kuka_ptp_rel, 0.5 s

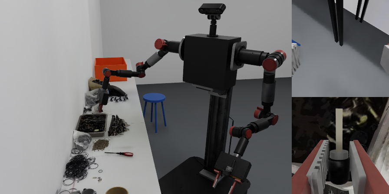R joints 106 -42 -75 -67 40 83 -5, 401 -705 102, 25 -11 -96, -38 -92 0, 17. L joints -79 -89 103 -101 17 44 -20, 548 396 81, 75 2 -67, 0 -100 -2, 70. Torso joints 661. Base. Camera 1478 795 872, -68 -64 -34, -69 73 0

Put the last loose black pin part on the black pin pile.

R: PTP_REL {A1 -10.28, A2 -9.35, A3 -3.05, A4 -22.58, A5 -6.63, A6 4.41, A7 16.32}
R: GRIP(0.0)
